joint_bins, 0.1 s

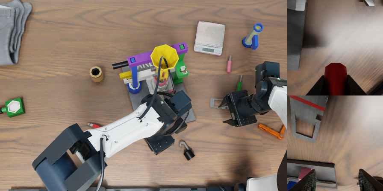R joints -9 93 51 -50 -25 65, 257 -220 61, 4 41 -91, -96 -24 -15, 46. L joints -53 103 67 -57 7 5, 166 2 64, -14 -3 -99, -83 -54 13, 21. Camera 22 38 925, 33 0 -95, 0 -100 0

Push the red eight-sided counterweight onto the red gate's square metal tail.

137 124 126 129 131 124 127 141 112 116 135 136 140 0
